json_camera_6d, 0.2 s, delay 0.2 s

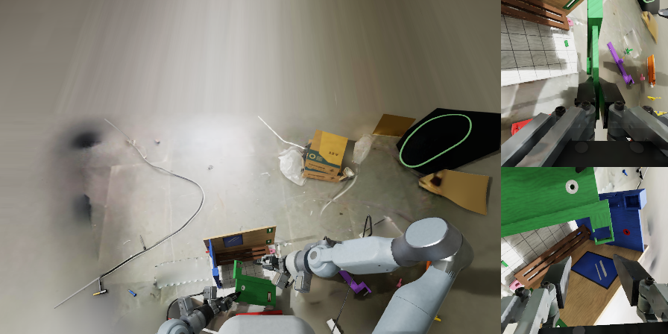R 33 356 1269, -66 23 72, -72 -48 -50, 46. L -45 466 1287, 65 -17 74, 69 -27 -68, 5. Camera 1564, -2 -50 -87
{"right": {"position": [0.033, 0.356, 1.269], "rotation": [-0.230, 0.845, -0.483, -0.719, -0.482, -0.501], "gripper": 0.046}, "left": {"position": [-0.045, 0.466, 1.287], "rotation": [-0.314, -0.948, 0.055, 0.687, -0.267, -0.675], "gripper": 0.005}}

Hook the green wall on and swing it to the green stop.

{"right": {"position": [0.079, 0.336, 1.265], "rotation": [-0.411, 0.743, -0.528, -0.683, -0.635, -0.361], "gripper": 0.045}, "left": {"position": [-0.045, 0.466, 1.287], "rotation": [-0.314, -0.948, 0.054, 0.686, -0.266, -0.677], "gripper": 0.000}}
